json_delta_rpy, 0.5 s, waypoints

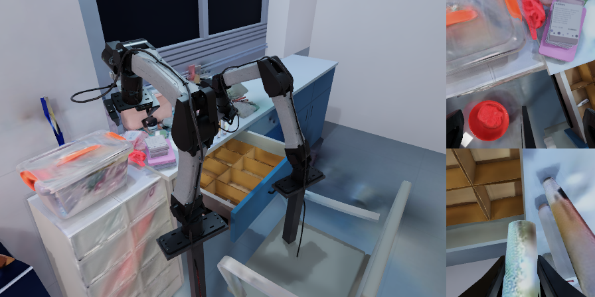R 414 -187 102, 24 -39 -89, 95 26 15, 27. L 271 276 308, 45 -1 -89, 1 -100 2, 98. Camera -552 489 702, 70 -47 -54, -56 -83 0

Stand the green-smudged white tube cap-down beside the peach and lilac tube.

{"right": {"position": {"x": 16.2, "y": 44.6, "z": -29.1}, "rotation": {"roll": -19.7, "pitch": 5.4, "yaw": 5.0}, "grip": 0.17}, "left": {"position": {"x": 0.0, "y": -0.1, "z": 0.1}}}
